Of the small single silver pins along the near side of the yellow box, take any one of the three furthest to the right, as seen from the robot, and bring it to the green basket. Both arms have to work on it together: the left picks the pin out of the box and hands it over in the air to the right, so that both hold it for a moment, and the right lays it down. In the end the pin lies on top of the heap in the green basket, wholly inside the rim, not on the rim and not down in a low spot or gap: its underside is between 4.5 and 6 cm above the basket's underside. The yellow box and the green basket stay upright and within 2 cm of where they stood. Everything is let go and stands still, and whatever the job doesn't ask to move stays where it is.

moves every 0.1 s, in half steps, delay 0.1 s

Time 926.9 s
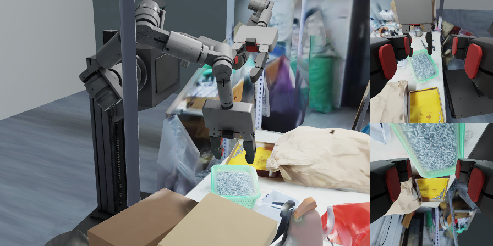C520 R550679636517587545406500535106e470550589 L559611690461555426412503548106e574609794 E503549

hold
hold
hold
hold
hold
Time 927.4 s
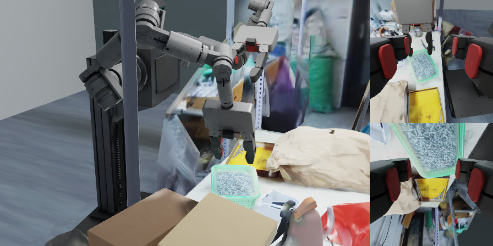C520 R550679636517587545406500535106e470550589 L559611690461555426412503548106e574609794 E503549

done
